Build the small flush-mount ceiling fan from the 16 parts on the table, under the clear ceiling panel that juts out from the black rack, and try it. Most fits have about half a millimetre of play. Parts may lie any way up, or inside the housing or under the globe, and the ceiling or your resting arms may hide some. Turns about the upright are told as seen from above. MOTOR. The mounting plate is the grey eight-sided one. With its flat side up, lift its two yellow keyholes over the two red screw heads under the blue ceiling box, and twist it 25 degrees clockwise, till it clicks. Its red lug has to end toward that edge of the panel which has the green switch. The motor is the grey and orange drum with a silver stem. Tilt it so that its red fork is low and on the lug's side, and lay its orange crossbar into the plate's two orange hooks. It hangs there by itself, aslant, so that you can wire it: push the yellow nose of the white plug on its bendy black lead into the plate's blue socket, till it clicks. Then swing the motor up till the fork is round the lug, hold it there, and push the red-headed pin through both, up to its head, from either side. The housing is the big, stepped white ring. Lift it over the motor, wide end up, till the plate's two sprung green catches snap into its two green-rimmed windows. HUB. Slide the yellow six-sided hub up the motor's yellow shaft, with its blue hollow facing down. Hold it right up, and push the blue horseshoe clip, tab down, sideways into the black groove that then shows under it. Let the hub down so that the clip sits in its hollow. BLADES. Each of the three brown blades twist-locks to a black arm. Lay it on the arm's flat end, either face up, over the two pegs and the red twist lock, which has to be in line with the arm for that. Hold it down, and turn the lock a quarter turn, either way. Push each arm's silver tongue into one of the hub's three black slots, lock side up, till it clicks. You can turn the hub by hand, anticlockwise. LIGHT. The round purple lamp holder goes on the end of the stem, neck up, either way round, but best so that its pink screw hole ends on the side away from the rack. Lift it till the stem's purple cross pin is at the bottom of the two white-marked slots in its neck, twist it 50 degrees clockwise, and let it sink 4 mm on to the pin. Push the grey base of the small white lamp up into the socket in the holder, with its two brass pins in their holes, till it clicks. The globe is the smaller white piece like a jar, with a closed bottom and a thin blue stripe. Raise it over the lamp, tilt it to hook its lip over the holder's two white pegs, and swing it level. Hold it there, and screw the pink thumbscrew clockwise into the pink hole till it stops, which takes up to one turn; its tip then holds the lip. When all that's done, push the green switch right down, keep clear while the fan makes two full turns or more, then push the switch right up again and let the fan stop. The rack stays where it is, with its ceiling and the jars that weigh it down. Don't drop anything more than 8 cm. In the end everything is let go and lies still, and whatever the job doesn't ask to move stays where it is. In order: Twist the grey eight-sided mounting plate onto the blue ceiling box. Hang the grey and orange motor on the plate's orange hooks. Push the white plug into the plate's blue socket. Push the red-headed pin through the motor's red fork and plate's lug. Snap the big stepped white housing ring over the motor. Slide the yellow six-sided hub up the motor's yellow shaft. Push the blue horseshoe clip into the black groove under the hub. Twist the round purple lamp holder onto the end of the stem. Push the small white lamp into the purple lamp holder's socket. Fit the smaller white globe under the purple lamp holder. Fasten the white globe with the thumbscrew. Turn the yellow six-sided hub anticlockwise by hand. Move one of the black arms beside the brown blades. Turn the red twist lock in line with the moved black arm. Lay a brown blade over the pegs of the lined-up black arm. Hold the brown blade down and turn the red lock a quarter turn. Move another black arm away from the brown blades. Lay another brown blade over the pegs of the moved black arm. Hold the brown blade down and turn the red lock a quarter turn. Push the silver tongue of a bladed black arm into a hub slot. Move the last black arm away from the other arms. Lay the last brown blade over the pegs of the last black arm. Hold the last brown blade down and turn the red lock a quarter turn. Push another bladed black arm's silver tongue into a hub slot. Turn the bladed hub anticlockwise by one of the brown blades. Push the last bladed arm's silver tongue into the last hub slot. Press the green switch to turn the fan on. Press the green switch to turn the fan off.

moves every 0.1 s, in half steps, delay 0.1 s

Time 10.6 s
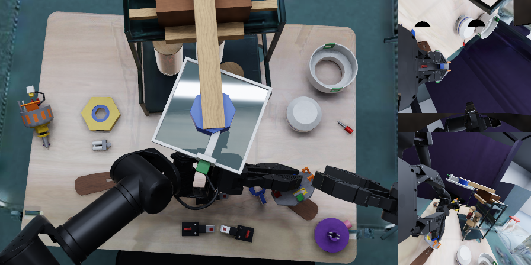C579 R553717274413532537542588521083e616702177 L557767278597525496517423439018e434719230

R444480464483486525500 L462478504475494483490
R457486472487490519500 L468490503481496489490
R457484478485490521500 L468486507479494487490
R445478476481486527500e521490523 L464476506473492479490
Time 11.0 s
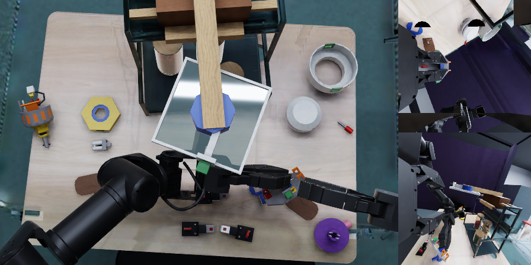C579 R543713269406522528527595515083e621698178 L551763278599514496510413452018e432719228

R461488482489490519500e519490519 L470492505481494487490
R461488482489488519500 L472490505481496487490
R447480478483484525500 L466476507475494479490
R437474477479482531500 L456478512473492477490
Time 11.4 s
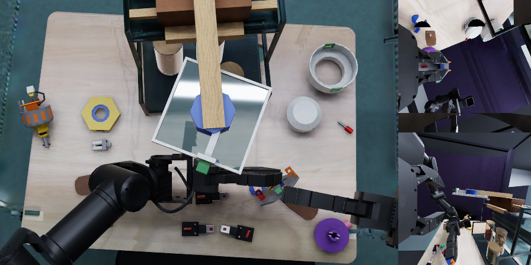C579 R534709265402509518510599506083e624698182 L546759278600501498500406467018e430719226

R437474479481482531500 L456480512471492475490
R435472483481480531500 L458478512471492475490
R435468485483480531500 L458480512471492475490
R435468487483480533500 L458478512471492475490
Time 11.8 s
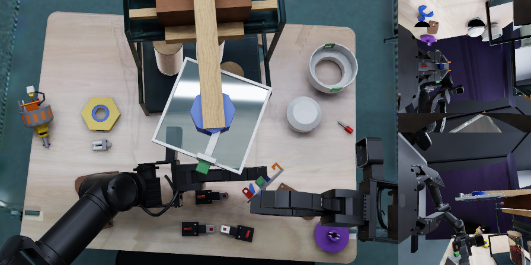C579 R522703261401489505488599493083e622702191 L538753279598483504483402486018e429719224

R435468489483478533500 L458478512471492475490
R460482496491486518500 L462476512473492475490
R486494501498496506500 L463478514473490475490
L467474515475490471490
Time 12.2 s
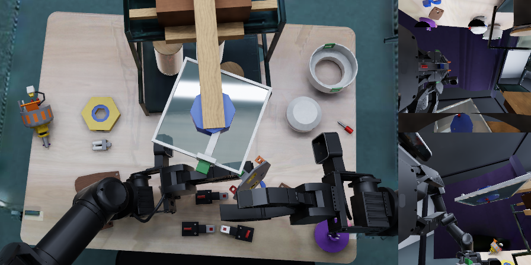C579 R512699259404472496473595482083e616708200 L530748281593467514466406504018e429719222

L469474515477490471490
Re510494504 L471474517479488471490
Re510492504 L471474519479486469490e525512477
L473474519479486469490e529512477
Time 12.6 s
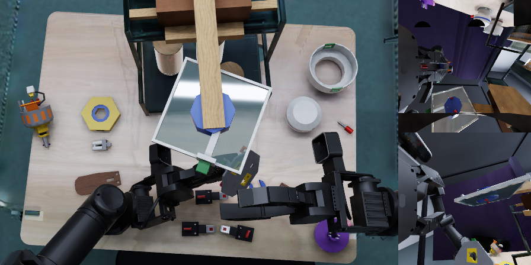C579 R512698259404472497473594482083e617707200 L523742284583451527446417516018e431720219

L471474523479486469490
L471474523479486469490
L475474521481486469490
L475474519481486469490
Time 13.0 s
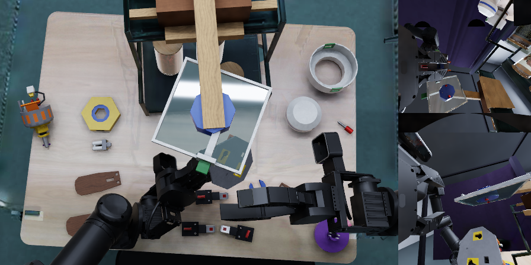C579 R512699259404472497473595482083e617707200 L518736288567439542427435521018e436722215

L473474519481484469490
L477474519481484469490
L481472519483484469490
L485470523485480469490
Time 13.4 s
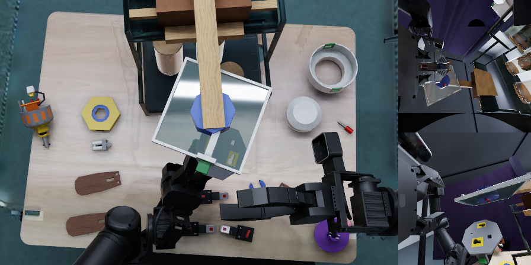C579 R512699259404472496473595482083e618707200 L513730292547433558413455520018e441724210

L487470523487478469490
L491470522489478470490e532504489
L489472525489476470490e528502495
L501472520489480472490
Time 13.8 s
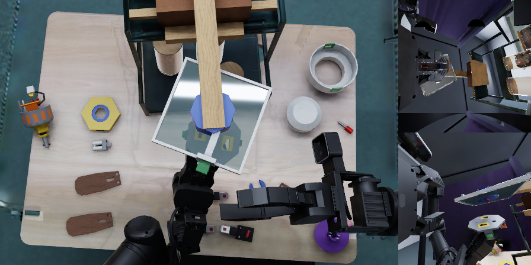C579 R512699259404472496473595482083e618707200 L510725297522432570403477509018e448725205

L503474518491484474490
L499482514493486480490
Re508494504 L495484512495488488490e499500512
Re508494504 L494486508496492492490e485500519
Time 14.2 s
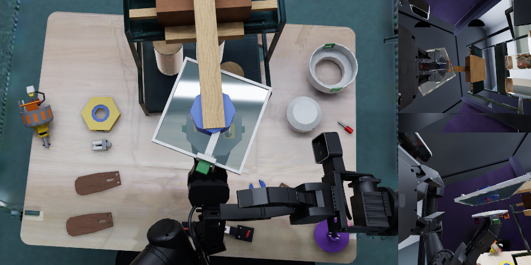C579 R512699259404472497473595482083e618707200 L509720300503434575400493498018e455725204

L504484504500498494490
L504486504500496494490
L500488506498496494490
L498488506498496494490e487500519
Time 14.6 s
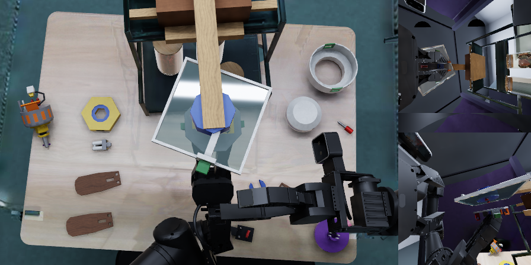C579 R512699259404472496473595482083e619706201 L509718301498436576400497495018e453725206

L496490504498494494490e483500525
L504488502
L504492502
hold
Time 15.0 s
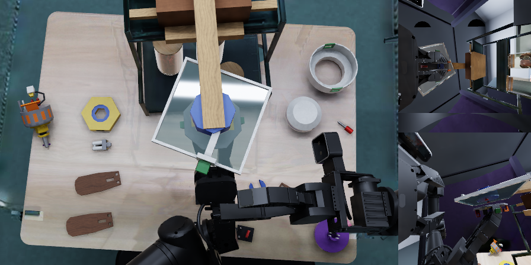C579 R512699259404472496473595482083e619706201 L509716302494437577400500493018e452725208

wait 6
L500488502
L500474504
L498482500
L496494498e490500508
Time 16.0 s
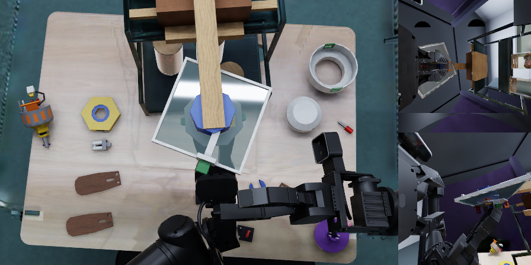C579 R512699259404472496473595482083e619706201 L509713303494436577400500493018e451725208

Le490500510
L504498500
hold
hold
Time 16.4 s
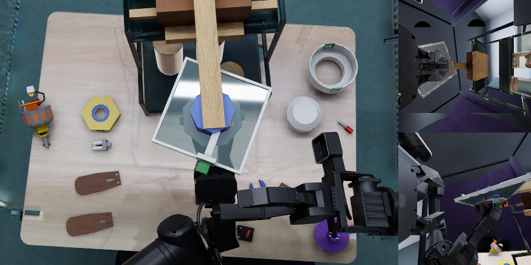C579 R512699259404472496473595482083e619706201 L509713303494436577400500492018e450725209

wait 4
L500496498
L500492498
L500488498
L498492500e483498517
L498492500e479498523
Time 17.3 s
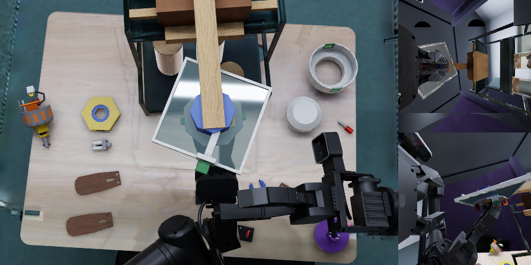C579 R512699259404472496473595482083e619706201 L509712303493437577400501492018e450725209

L504486498
L502484498
L500490498
L500496498
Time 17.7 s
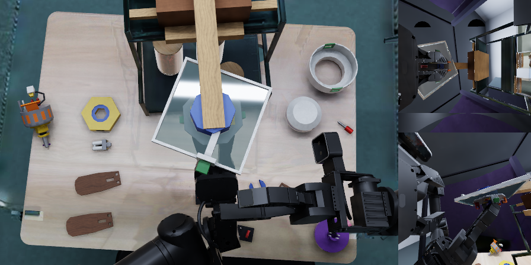C579 R512699259404472496473595482083e619706201 L509710303494437577400500492018e447725211

Le492498510
Le492498510
hold
hold
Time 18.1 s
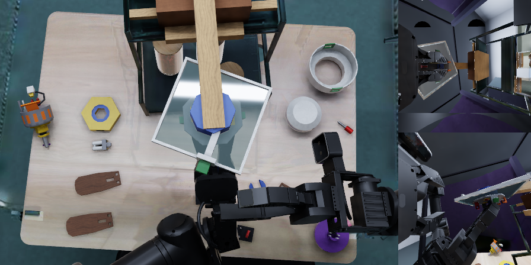C579 R512699259404472496473595482083e619706201 L509710303494437577400500492018e446724212

hold
L502498500502510500490
L504498500502520500490
L502498500502524500490
L502498500500522500490
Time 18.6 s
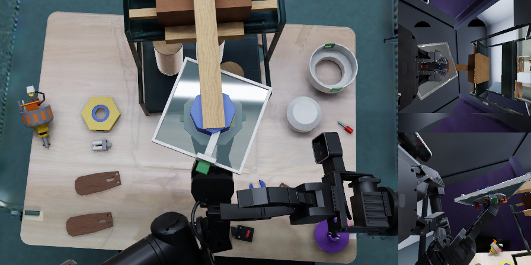C579 R512699259404472496473595482083e619706201 L510710303501436577400500501018e442724213

L502498498500522500490
L502498498500522500490
L504498500500522500490
L504498500500522500490
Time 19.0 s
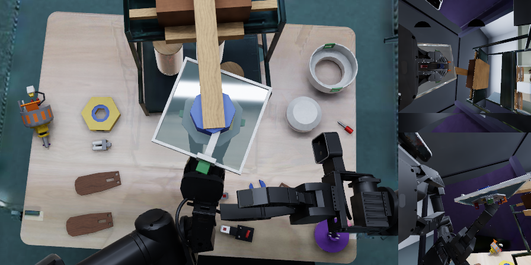C579 R512699259404472496473595482083e619706201 L510710302513437576401500517018e436722216

L504498498502522500490
L504498498502522500490
L504498500500522500490
L502498500500520500490
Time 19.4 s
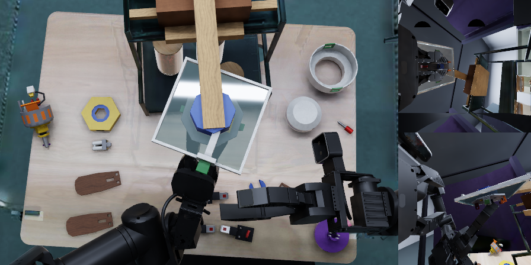C579 R512699259404472496473595482083e619706201 L511710302525437573405500532018e431720219

L500498498502512500490
hold
hold
hold
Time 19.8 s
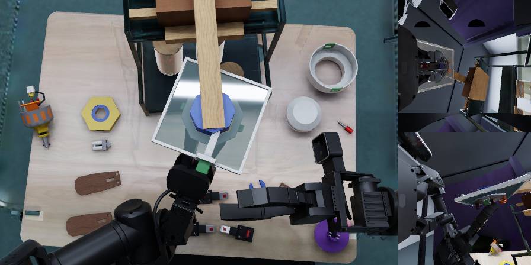C579 R512699259404472496473595482083e619706200 L511710303530437572408500538018e428719221

hold
R514508505509504488500 L500498498500498498490
R529518511519510475500 L500498498500494498490
R537522514525512469506 L500498498500496498509
R535524512523512467506
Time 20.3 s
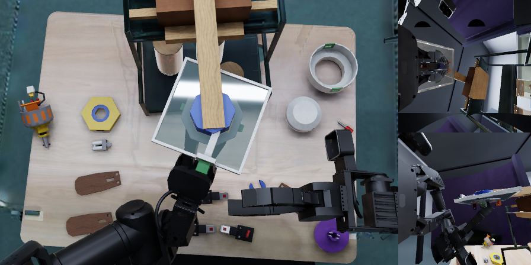C579 R515701260401483498483598491083e622703199 L511710302528437572407501536018e429719221

R535522512523512469509 L500498498502500500514
R536522510525510469507 L500498498502500500511
R532522511525508471509 L491520480500500500509
R529520511527508471506 L482540461
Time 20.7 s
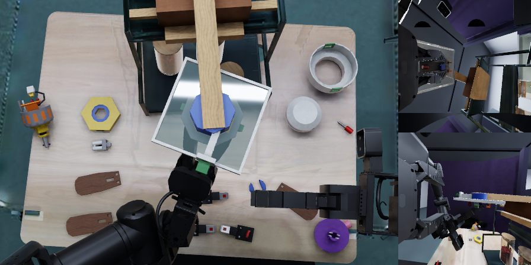C579 R522706263400505505505599509092e627697194 L511709301528436571407501537028e429719220

R522520509527506475500 L480556451
R518518507527502477500 L478556449
R510510506517500485500 L485542467e505504470
R506510504521498487500 L477538481499496512500e489498472
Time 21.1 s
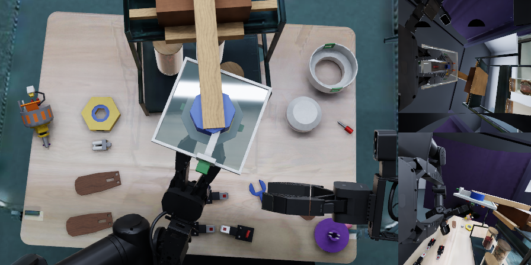C579 R526710265403521510523594526097e628696191 L508718292528436571407501537029e428719216

R508518506529498481500 L465538488499492522500
R506516506533498479500 L454542498499492532509
R506516504533496481500 L454534506502492536509
R506516504533496481500 L450530512502490540513
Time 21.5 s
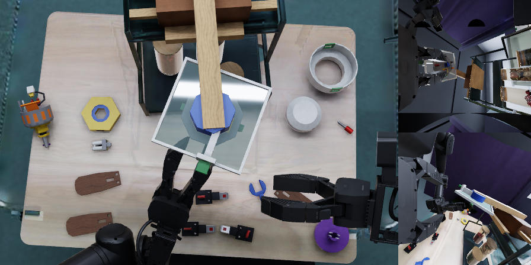C579 R528714266406532514535582545097e627697189 L501725290536441572407485534033e422717211

R506518506533496479500 L452530510502492540509
R504516504533496479500 L452530510502492538511
R504518502533496481500 L452530512502492538508
R504518502533496481500 L454530510502492540510
